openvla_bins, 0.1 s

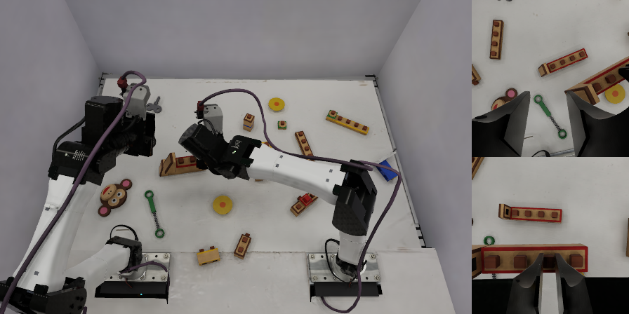R -90 -2 877, -29 -27 92, 95 -13 27, 13. L -236 -46 792, 16 -34 93, 97 20 -9, 46. Camera 965, 1 -49 -87

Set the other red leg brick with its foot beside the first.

122 131 136 128 132 128 0 128 128 128 128 128 128 124
